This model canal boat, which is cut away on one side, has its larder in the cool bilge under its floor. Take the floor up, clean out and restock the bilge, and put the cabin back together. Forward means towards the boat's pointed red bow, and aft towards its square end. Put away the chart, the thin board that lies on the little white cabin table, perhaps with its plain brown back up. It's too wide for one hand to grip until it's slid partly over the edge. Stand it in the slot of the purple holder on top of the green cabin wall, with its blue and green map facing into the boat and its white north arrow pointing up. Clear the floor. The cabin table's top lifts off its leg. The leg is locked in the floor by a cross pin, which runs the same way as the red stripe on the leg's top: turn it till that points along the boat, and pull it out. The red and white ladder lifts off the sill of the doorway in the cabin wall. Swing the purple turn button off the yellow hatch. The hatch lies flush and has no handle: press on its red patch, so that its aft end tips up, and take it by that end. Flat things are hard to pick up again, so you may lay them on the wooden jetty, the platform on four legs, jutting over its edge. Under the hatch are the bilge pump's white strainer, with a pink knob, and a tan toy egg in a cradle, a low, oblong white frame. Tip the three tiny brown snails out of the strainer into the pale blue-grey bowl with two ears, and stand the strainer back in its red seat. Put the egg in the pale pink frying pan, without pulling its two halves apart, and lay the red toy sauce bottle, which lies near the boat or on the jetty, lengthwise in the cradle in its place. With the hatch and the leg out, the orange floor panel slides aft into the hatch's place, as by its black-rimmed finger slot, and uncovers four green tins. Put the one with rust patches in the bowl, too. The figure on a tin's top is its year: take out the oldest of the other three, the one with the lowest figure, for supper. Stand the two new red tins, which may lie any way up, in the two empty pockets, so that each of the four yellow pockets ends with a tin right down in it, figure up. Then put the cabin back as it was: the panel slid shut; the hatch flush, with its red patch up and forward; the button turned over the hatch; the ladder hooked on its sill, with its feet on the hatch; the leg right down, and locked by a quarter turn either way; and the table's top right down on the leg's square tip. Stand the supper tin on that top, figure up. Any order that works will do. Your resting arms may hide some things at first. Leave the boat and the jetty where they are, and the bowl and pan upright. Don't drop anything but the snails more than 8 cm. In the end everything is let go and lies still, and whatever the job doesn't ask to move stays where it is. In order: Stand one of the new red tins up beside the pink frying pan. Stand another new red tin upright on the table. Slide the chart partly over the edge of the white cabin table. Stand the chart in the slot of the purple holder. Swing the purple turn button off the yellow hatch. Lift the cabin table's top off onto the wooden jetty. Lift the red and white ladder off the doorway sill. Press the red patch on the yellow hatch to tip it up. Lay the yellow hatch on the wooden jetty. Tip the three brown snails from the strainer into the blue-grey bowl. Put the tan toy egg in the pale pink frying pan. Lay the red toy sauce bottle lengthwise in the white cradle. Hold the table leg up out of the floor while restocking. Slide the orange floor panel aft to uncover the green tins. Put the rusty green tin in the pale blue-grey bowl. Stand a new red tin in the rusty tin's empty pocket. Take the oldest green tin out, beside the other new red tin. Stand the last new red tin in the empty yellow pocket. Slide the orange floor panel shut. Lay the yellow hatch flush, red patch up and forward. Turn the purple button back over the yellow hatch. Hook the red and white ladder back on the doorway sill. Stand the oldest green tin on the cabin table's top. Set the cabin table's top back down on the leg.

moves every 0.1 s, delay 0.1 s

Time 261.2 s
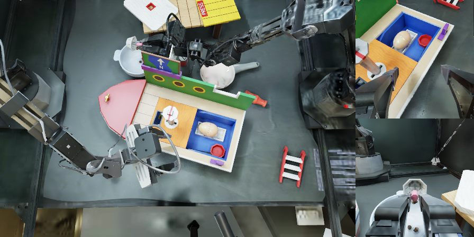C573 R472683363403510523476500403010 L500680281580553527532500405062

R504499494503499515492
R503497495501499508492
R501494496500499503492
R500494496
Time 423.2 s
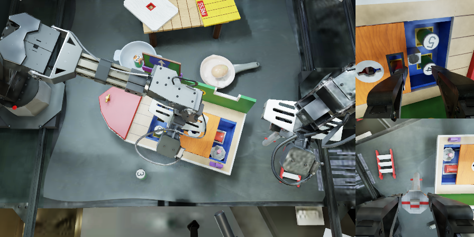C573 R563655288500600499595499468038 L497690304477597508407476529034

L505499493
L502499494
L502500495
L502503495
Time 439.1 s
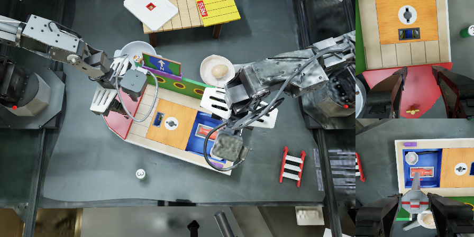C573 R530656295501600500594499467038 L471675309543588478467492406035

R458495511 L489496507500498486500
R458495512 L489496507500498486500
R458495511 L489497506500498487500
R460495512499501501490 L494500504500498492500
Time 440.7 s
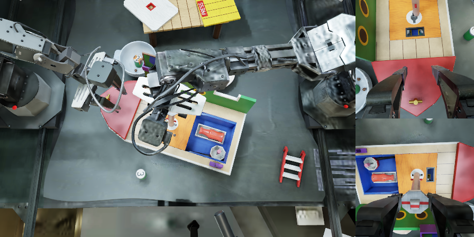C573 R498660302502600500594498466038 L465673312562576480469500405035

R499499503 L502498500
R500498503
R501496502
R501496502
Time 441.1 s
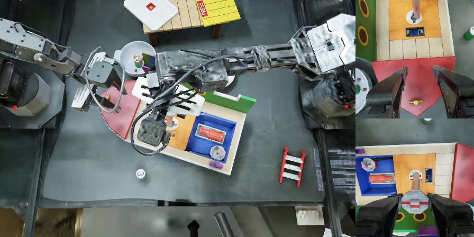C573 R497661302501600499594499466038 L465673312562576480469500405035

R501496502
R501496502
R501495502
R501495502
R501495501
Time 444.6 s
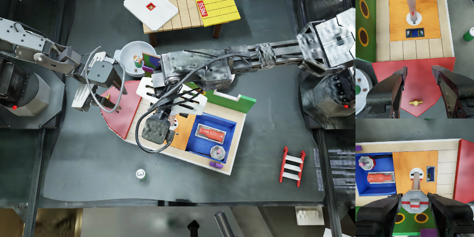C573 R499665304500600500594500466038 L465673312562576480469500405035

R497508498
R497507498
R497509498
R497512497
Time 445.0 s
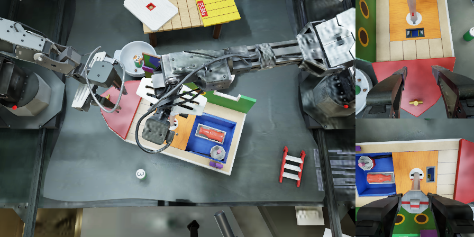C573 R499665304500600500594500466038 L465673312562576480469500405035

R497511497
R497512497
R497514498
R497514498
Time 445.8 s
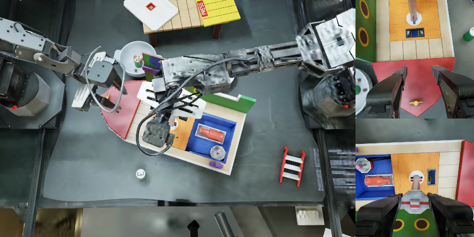C573 R498669303499600499594500466038 L465673312562576480469500405035

R497517499
R497515499
R497516499
R497517499
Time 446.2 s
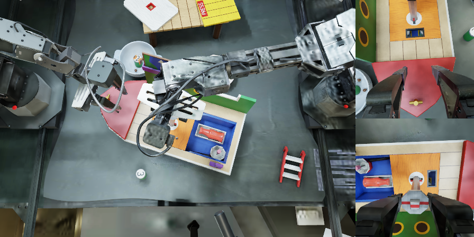C573 R498671303499600499594500466038 L465673312562576480469500405035

R497516499
R498517500
R497518500
R497516500
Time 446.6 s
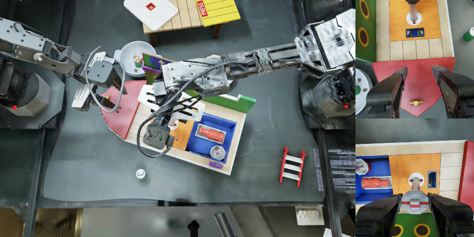C573 R498673303499600499594501466038 L465673312562576480469500405035

R497515500
R498514500
R498514500
R498513500
R498513501
R497513501
R497513501
R498513501
R500500500500500500490
R500500500
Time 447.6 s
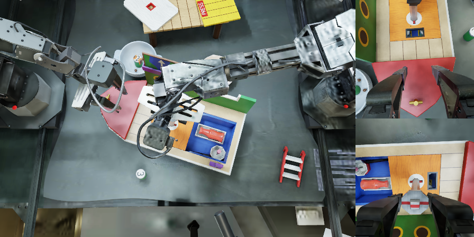C573 R498673302499600499594501466038 L465673312562576480469500405035

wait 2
R499501501500500499490
R498501501500500498490
R497501501499500497490
R497501502499500497490
R498501500
hold
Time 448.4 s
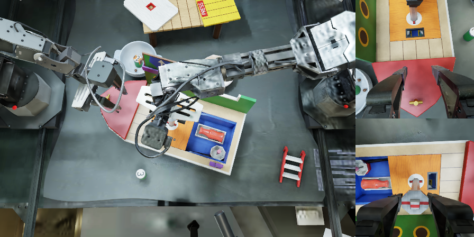C573 R498674302501600498594499466038 L465673312562576480469500405035

R499503501
R499504501
R499505500
R500506500
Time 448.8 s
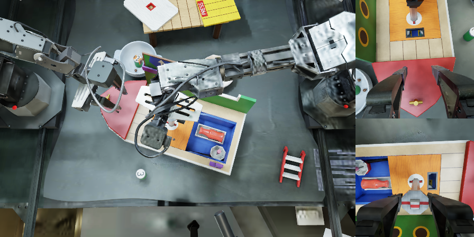C573 R497674303501600498594498466038 L465673312562576480469500405035

R500507500
R500508501
R500509501
R500509501
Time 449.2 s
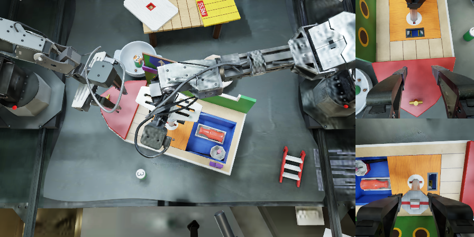C573 R497675302501600498594498466038 L465673312562576480469500405035

R500508501
R500506501
R500506501
R500506501
R500506501
R501506501
R501506501
R500505501
R501505501
R501505501
R501505501
R500504501501500500490
R500503501502500501490
R500503501502477502490
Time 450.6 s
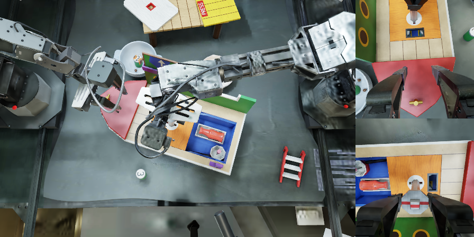C573 R497676302501600498594498466038 L465673312562576480469500405035

R500503501501454501490
R499503501501441501490
R499504502501439501490
R499503501500439501490
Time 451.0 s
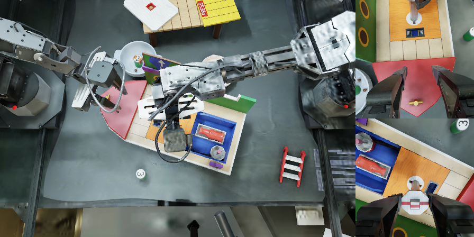C573 R498676302501600499598500522038 L465673312562576480469500405035

R498503502500439501490
R498503501500439501490
R499503500500439501490
R500503498500462500490
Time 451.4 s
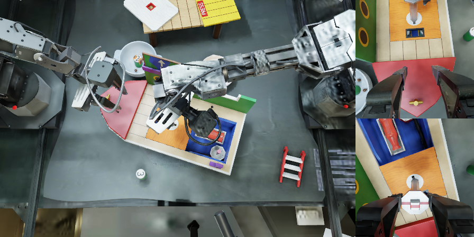C573 R497676303500600500552500585038 L465673312562576480469500405035

R500503497500484500490
R500503497500497500490
R500503497
R501503497
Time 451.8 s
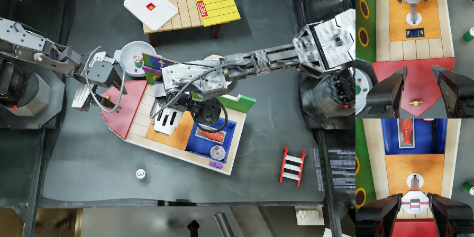C573 R497676303499600500532500595038 L465673312562576480469500405035

R501503497
R501503497
R500503497
R501503497
R500503497
R501503497
R501504497
R501503497
R501503497
R501503497500499499520
R501503497500499499520
R502503497500499499514
R502503498
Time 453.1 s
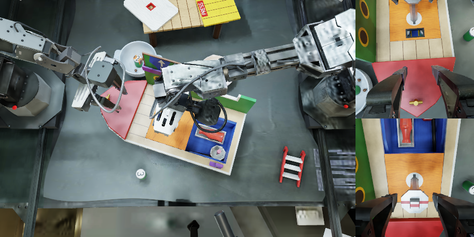C573 R496676303498600500532501595055 L465673312562576480469500405035

R502503498
R502502499
hold
R503486499
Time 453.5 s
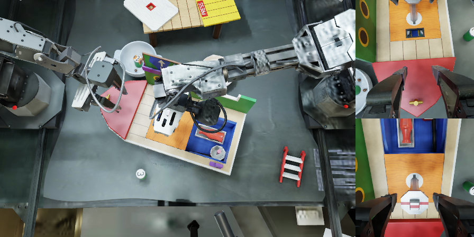C573 R497676303499600500532501595056 L465673312562576480469500405035

R504471499
R502461499500500502500
R513461498502501508485
R524463498504501513485
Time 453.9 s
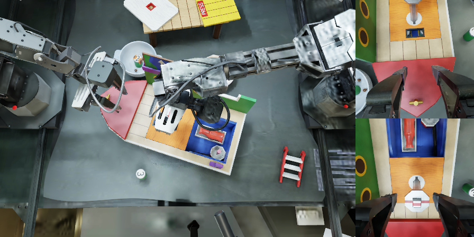C573 R499671304502600501532499595053 L465673312562576480469500405035

R533466496505501516491
R524477496503500512500
R526480498502499513489
R530481501502500516489
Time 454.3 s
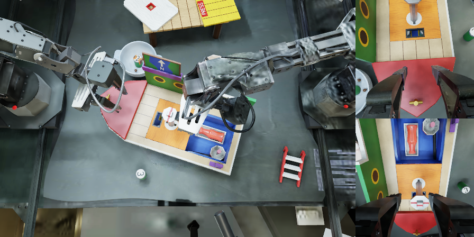C573 R508663303488599505532499595040 L465673312562576480469500405035

R530479500502499517494
R531480501500498519500
R533483506500499522500
R522487505500499516500
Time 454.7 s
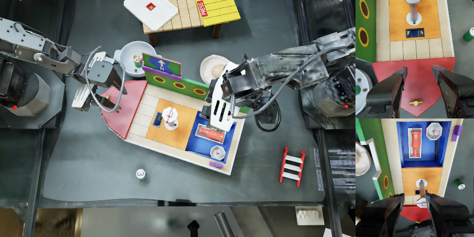C573 R520657304469595506532504595032 L465673312562576480469500405035

R521490507499499517500
R523493513498500519500
R524491519496501523500 L510503489495497496500
R523493522496502523500 L521505479489494491500
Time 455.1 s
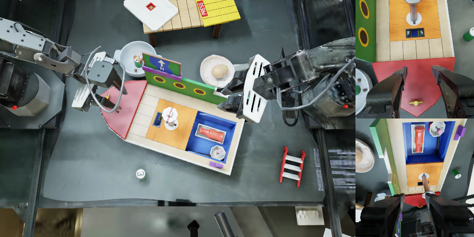C573 R529653307449586504529513595032 L466673312563575480470500405035

R518496524496504521500 L526508471489492490500
R514499526496505519500 L526511469490490491500
R511500523497504515500 L523510472493492493500
R510500523497504515500 L520509474496493493500
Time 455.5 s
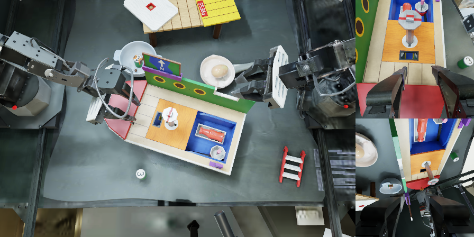C573 R536651315429571502528525592032 L476674303574564478479491403035

R506502515498503509500 L514507483499493496500
R506502516498504510500 L518504479501491496500
R507502517498504511500 L522503477500488496500
R510500525497506515500 L525505472500484495500
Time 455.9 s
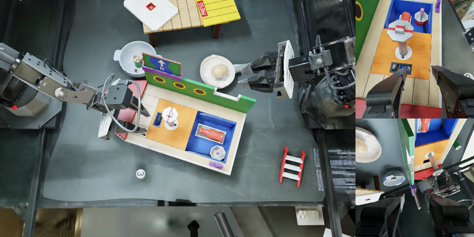C573 R540651321420560503528532590032 L483677297579559485487492401035

R513501530496507517500 L527505471503483495500
R510502523497506512500 L519502478504488496500
R511502525497507513500 L517501479504487497500
R515502528497508516500 L521501480504484497500
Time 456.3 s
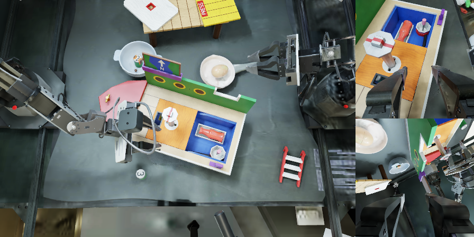C573 R544650330411545508528541587032 L491679288583556502506495400035

R518501536497511518500 L522501477504482498500
R520501538497513517500 L520502475503482498500
R513502526497509511500 L513499482502487499500
R513503526497509510500 L505497489501494499500
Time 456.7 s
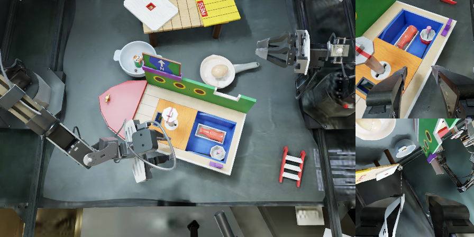C573 R551649342405525519530549582032 L499682282581554523527500404035

R516502529497510511500 L501495495
R515503528498509509500 L500494497
R516503529497510508500 L500494496
R516504530495510507500 L500494496
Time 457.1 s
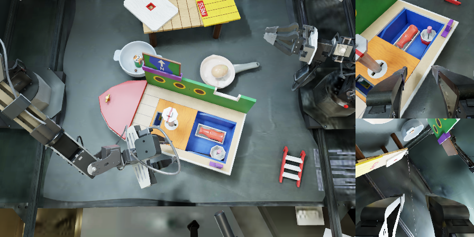C573 R557649352406513531532555577032 L499682281580554527531501405035

R516505530494511507500 L500495497
R514509533490510506500 L501495498
R511513534485508505500 L500495498
R509513531485506504500 L500495499
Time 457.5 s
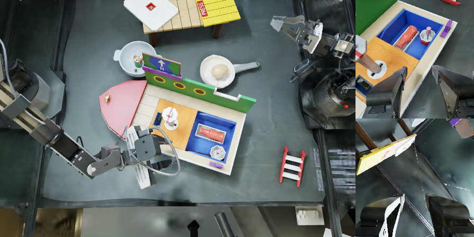C573 R562650363409507542537562569032 L500682281580554526531501405035

R504515529483503504500 L500496499
R498515530480500506500 L500497500
R495519532477498507500
R492521531476497507500
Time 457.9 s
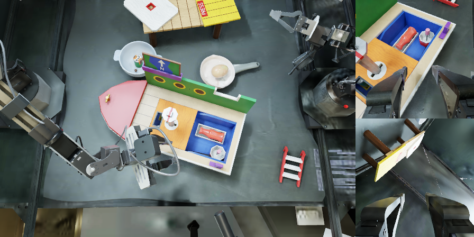C573 R564656373411513543537576553032 L500681280581553526530500405035

R489523529476495507500
R487525527477494508500
R488526528477493509500
R487527528478493510500
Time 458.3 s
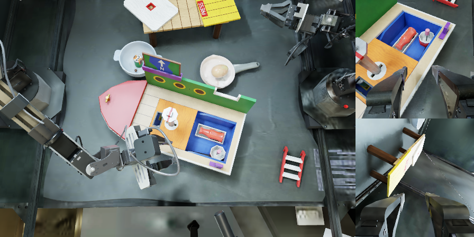C573 R560665382407518533529590533032 L500681280581553526530500405035

R487526527480493511500
R489524524483493511500
R491520520486494510500
R496511513491497507500
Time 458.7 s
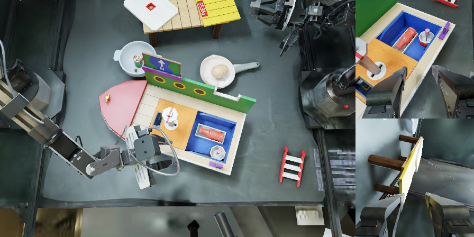C573 R556674390403513521517597515032 L500681280581553526530500405035

R497509510493498506500
R497509510493498506500
R497509511494498506500
R498508509494498505500
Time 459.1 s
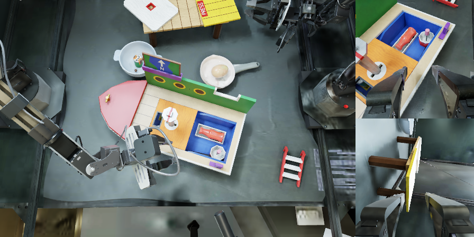C573 R554678394402509516511599509032 L500681280581553526530500405035

R498506508495498505500
R499506508495498504500
R499505507495498504500
R499505507495498504500
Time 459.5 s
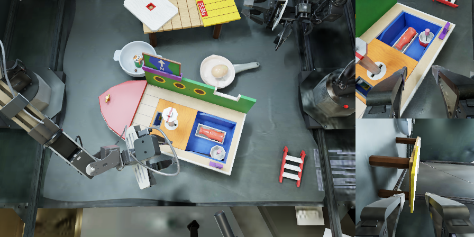C573 R552680396401506513507600505032 L500681280581553526530500405035

R500504506496499504500
R500502503497500503500
R501501502497500502500
R501500502498500502500
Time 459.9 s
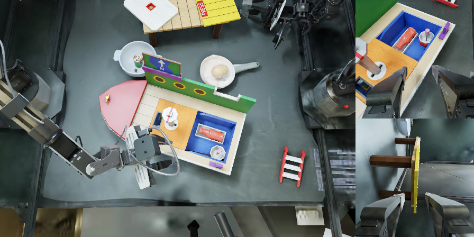C573 R552681397401504511505600503032 L500681280581553526530500405035

R501500502498500502500
R502500501498501502500
hold
hold
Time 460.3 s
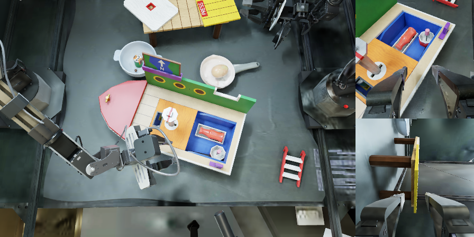C573 R552681397401503511503600503032 L500681280581553526530500405035

hold
hold
hold
R493500501
R487500502
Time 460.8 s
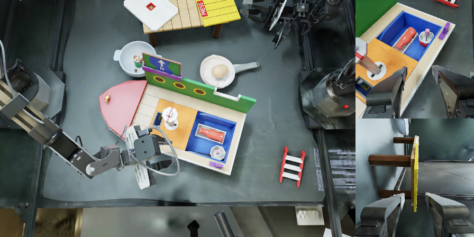C573 R552681398401502512503600502031 L500681280581553526530500405035

R486500500
R485500499
R487500500500499500500
R487501500
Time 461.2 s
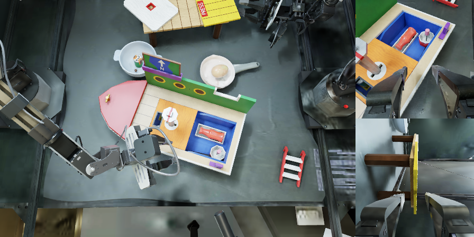C573 R549681399401502513502600501031 L500681280581553526530500405035

R487500499
R490500499
R490500499
R490500501
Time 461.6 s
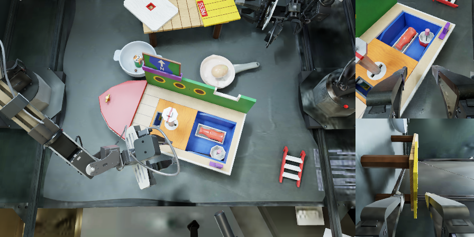C573 R546681399401502513502600500031 L500681280581553526530500405035

R491500500
R493500498
R496500499
R496499498
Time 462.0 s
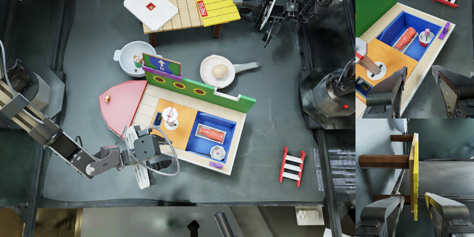C573 R545682399401502513502600500031 L500681280581553526530500405035

R496499498
R496499498
R497499499
hold
hold
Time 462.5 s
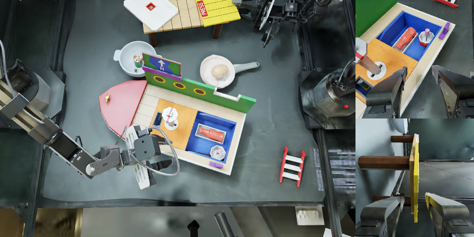C573 R544682399401502512502600501031 L500681280581553526530500405035

hold
hold
R500499500500500500469
R500499500500500500469
R500499500500500500483
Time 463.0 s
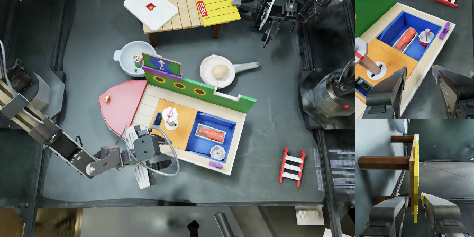C573 R544682399401502512502600501012 L500681280581553526530500405035

hold
hold
hold
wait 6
R500487499
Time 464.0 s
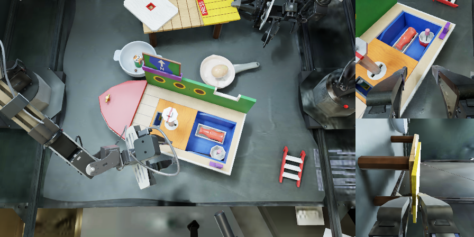C573 R544682399401502512503600501006 L500681280581553526530500405035

R500474499
R501466484498501493496
R503466468496503486496
R503468451497504483496
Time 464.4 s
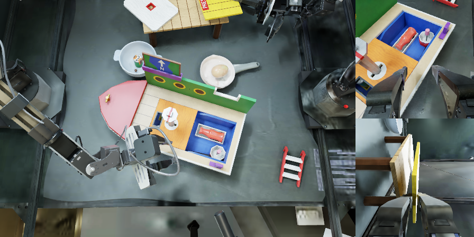C573 R544673397401507513507600498006 L500681280581553526530500405035

R504470444498505482496
R505472442501506485496
R506472443503506489496
R506473444502505494496
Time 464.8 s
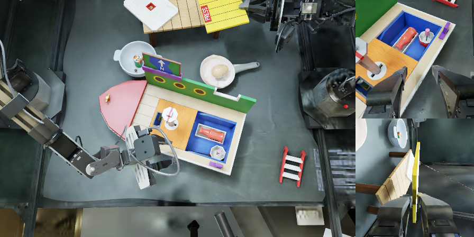C573 R545659377405526518525597496006 L500681280581553526530500405035

R505473445501504498496
R504473446499502502496
R504473445496500504496
R503479452493498504496
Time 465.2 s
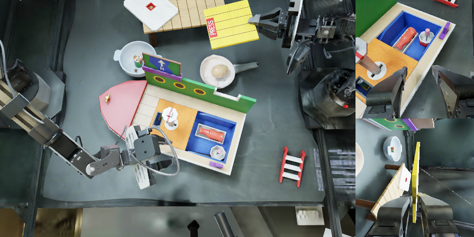C573 R547647356406525522524597495006 L500681280581553526530500405035

R501484459493497503496
R500487466492497502496
R499493477495498501496
R497495474493496499496
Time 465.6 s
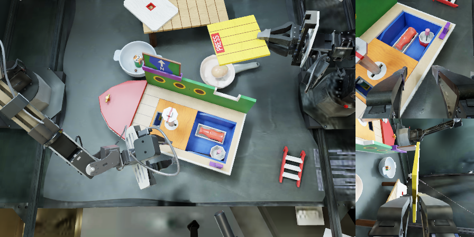C573 R548640340403520515518597486006 L500681280581553526530500405035

R496496471491496497496
R494494461488494496496
R494495472491496497496
R493500473492497495496
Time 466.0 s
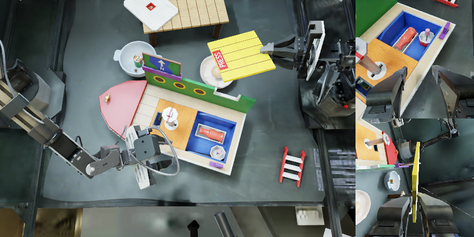C573 R549639329403523507520595476006 L500681280581553526530500405035

R492502470493499493496
R490504459492497491496
R492503468496497493496
R491504471499500493496
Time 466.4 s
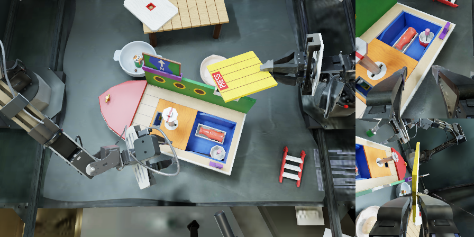C573 R548640318405530500528590466006 L500681280581553526530500405035

R490506469499503491496
R490508459500502490496
R492505469501501493496
R491507471503506495496
